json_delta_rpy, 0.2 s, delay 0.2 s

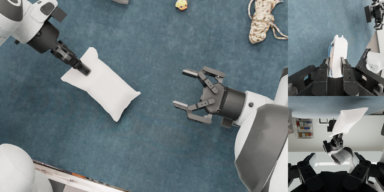R 384 -55 150, 0 100 0, -100 0 0, 76. L 360 208 126, -17 -74 -65, -36 -57 74, 21. Camera 125 -43 1022, 23 8 -97, 32 -95 0

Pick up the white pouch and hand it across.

{"left": {"position": {"x": 4.2, "y": -12.9, "z": 18.1}, "rotation": {"roll": 3.7, "pitch": -3.6, "yaw": -6.1}, "grip": 0.00}}
